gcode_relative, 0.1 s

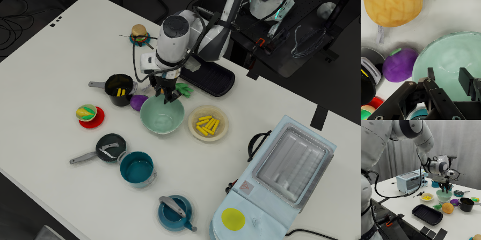R 680 68 128, 13 -10 -99, -9 99 -11, 39. Camera 995 513 981, -31 -34 -89, -74 67 1

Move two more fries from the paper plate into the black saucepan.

G91 G1 X-11.8 Y22.5 Z-2.0 A-0.1 B-1.5 C-3.4 S39.4
